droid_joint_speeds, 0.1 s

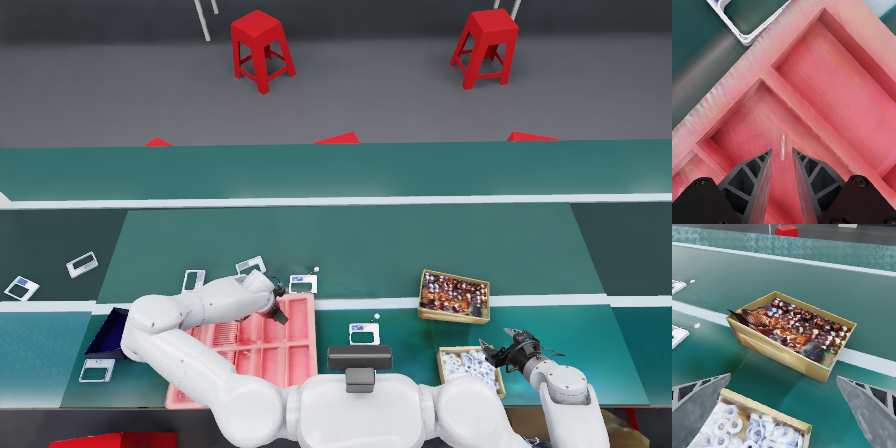R joints 5 50 -33 -120 51 8 34, 244 -396 171, 74 31 -60, 37 -93 -3, 82. L joints -9 -33 48 -104 -93 41 6, 362 250 35, 11 -9 -99, -64 -77 0, 15. Camera -143 29 1316, 56 1 -83, 0 -100 -2

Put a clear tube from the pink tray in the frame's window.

[0.00, 0.00, 0.00, 0.00, 0.00, 0.00, 0.00, 0.01, -0.06, -0.15, 0.22, 0.06, -0.12, -0.21, 0.00, 0.81]
